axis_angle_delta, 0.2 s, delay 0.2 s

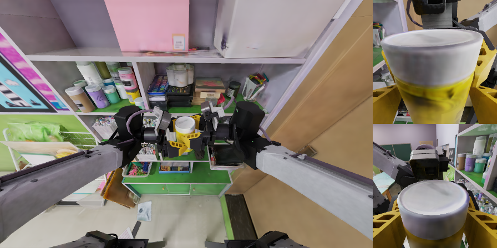R 287 6 359, 6 100 -2, 100 -7 -4, 65. L 287 11 330, 1 -100 -4, -100 -1 1, 83. Camera 42 7 610, 74 0 -67, 0 -100 1

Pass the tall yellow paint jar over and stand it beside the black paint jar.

right position: 1.3 -6.1 1.2; rotation: 0.05 -0.14 -0.99 8.5; gripper: 5.2
left position: 1.3 5.9 -0.5; rotation: 0.18 0.11 0.98 7.9; gripper: 8.6
